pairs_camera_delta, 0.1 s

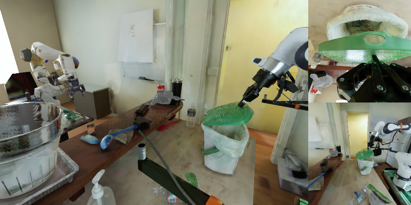R 398 9 704, -44 78 45, -40 27 -87, 0. Camera 580, 0 -94 -34

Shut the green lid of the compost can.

position x=+11 y=+42 z=+13 rotation rx=-1.6 ry=+3.2 rz=-7.4
